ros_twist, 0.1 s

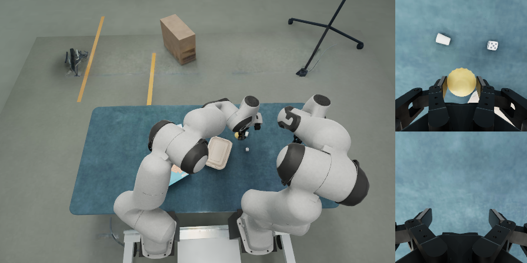R 403 -480 166, 0 -1 -100, -99 13 0, 85. L 462 -211 92, 1 1 -100, -100 0 -1, 44. Camera -111 46 1215, 47 -1 -88, -3 -100 0

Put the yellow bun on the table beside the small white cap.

right_twist: {linear: {x: 0.006, y: -0.005, z: -0.005}, angular: {x: 0.00, y: 0.00, z: 0.00}}
right_gripper: {position: 0.085}
left_twist: {linear: {x: 0.001, y: -0.011, z: -0.091}, angular: {x: 0.00, y: 0.00, z: 0.00}}
left_gripper: {position: 0.004}
